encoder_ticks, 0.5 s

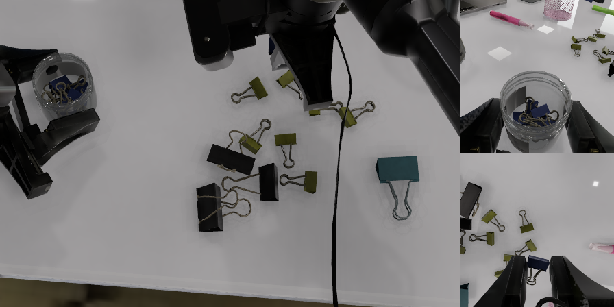R joints 29 118 -103 1 66 -72, 388 -60 93, 10 9 -99, 96 26 12, 18. L joints -1 121 -40 66 -57 -22, 353 126 28, 50 -76 -41, -83 -56 2, 50. Camera 10 1 853, 34 -3 -94, 5 -100 5
2377,3392,881,2060,2799,1229,18,2031,3421,1592,2803,1398,1794,50

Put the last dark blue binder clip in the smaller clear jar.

2519,3439,838,2204,2604,1369,13,2031,3421,1592,2803,1398,1794,44
